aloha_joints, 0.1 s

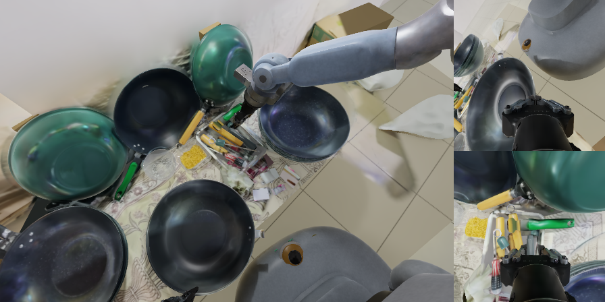R joints 10 75 -84 47 118 -39 13, 611 -86 60, 18 18 -97, 30 -95 -12, 28. L joints 87 -25 -13 -90 41 -44 14, 221 290 73, 13 -65 -74, -70 47 -54, 3. Camera 271 168 746, 35 -22 -91, -51 -86 1
[1.520, -0.440, -0.223, -1.563, 0.724, -0.770, 0.244, 0.03, 0.181, 1.301, -1.463, 0.816, 2.053, -0.677, 0.221, 0.27]

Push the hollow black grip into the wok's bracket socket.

[1.521, -0.439, -0.218, -1.562, 0.727, -0.767, 0.244, 0.00, 0.184, 1.304, -1.462, 0.818, 2.053, -0.680, 0.218, 0.28]
